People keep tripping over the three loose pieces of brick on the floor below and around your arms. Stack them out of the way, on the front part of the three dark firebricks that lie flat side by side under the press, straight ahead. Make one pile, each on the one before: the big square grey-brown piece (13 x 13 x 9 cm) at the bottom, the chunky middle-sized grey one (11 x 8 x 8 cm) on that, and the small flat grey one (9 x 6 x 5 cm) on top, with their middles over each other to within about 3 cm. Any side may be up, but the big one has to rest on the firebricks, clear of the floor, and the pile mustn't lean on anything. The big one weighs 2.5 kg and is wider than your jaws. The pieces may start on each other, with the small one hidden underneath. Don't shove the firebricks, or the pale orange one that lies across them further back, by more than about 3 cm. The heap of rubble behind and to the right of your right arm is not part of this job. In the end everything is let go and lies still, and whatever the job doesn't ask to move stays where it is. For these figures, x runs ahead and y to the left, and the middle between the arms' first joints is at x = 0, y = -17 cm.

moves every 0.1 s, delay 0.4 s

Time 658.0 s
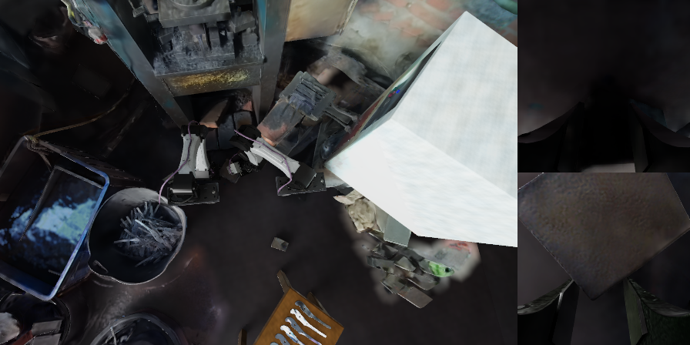C580 R488814309439579489462484591046 L456825308507597523494477597046

R499499501501498503500 L497503497501503502500
R499499502501498503500 L497503496501503502500
R499499501501498503500 L497503496501503502500
R499499501501498503500 L497503496500503502500
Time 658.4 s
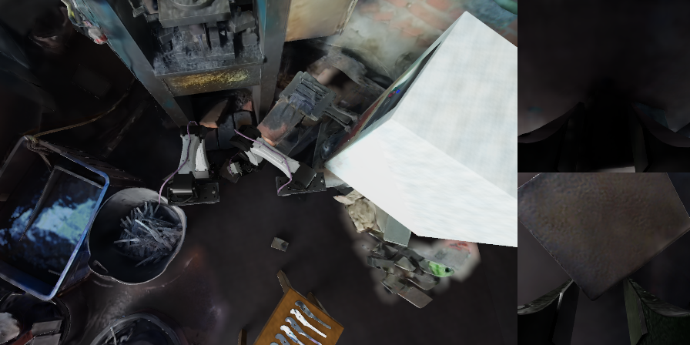C580 R488814309439578489462484591046 L456826308509597524496476597046

R499499501501498503500 L497502496
R499499502501498503500 L497502495
R499499502501498503500 L497501495
R499499501501498502500 L498501496
R499499501501498503500 L499501497
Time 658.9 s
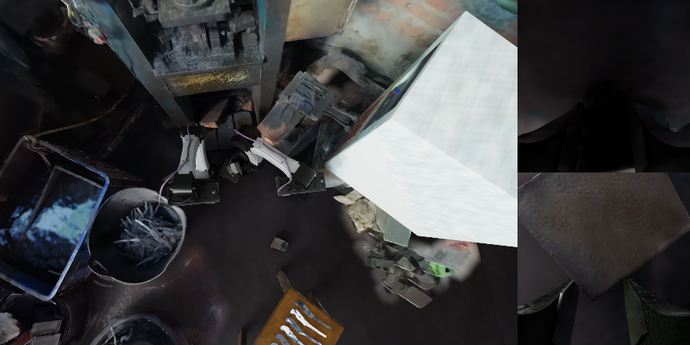C580 R488814309439578489462484591046 L456826309508596526499474597046

R499499502501498503500 L499501497
R499499502501499503500 L499501497
R499499501501498502500 L500500498
R499499502501498503500
